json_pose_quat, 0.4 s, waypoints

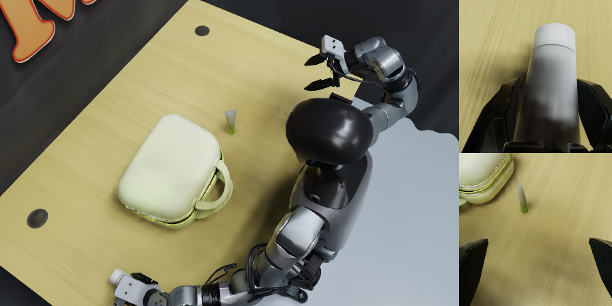R 170 -268 265, 72 37 -59, 42 -90 -5, 82. L 302 421 38, 80 9 -59, 14 -99 4, 45. Camera 31 354 967, 25 -39 -89, -84 -54 0
{"right": {"position": [0.170, -0.268, 0.265], "rotation": [0.121, -0.873, -0.182, -0.436], "gripper": 0.082}, "left": {"position": [0.302, 0.421, 0.038], "rotation": [0.016, -0.888, -0.073, -0.454], "gripper": 0.045}}

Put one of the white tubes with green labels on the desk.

{"left": {"position": [0.301, 0.421, 0.019], "rotation": [0.016, -0.890, -0.075, -0.450], "gripper": 0.000}}
